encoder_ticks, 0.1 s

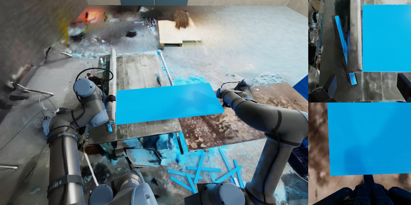R joints -105 -129 -84 -53 97 247, 668 -580 39, 10 10 -99, 99 13 11, 0. L joints -64 -70 -117 -55 81 16, 484 347 342, 47 7 -88, 13 -99 -1, 88. Camera -47 65 997, 62 -2 -78, -2 -100 1
855,577,1097,1440,3155,4856,0,1326,1248,717,1420,2973,2234,88

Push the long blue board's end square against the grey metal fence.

861,551,1121,1488,3165,4870,0,1326,1248,717,1420,2973,2234,87
